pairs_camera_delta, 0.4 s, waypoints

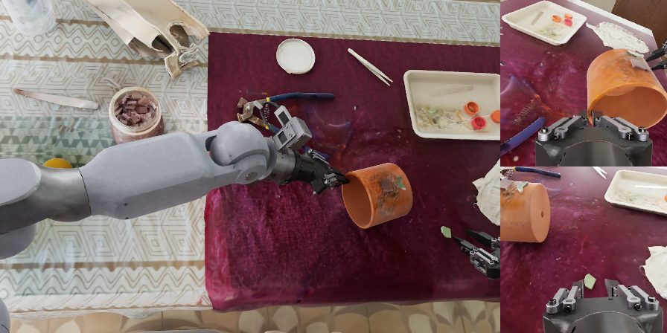R 436 143 930, -38 -33 86, 90 -35 26, 34. L 198 28 938, 74 18 65, 32 76 -57, 7. Camera 886, 14 -35 -93

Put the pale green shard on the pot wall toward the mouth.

R: position x=-15 y=-9 z=+17 rotation rx=-2.8 ry=+6.6 rz=+18.9 grip=-1 | L: position x=+0 y=+0 z=+0 grip=-3
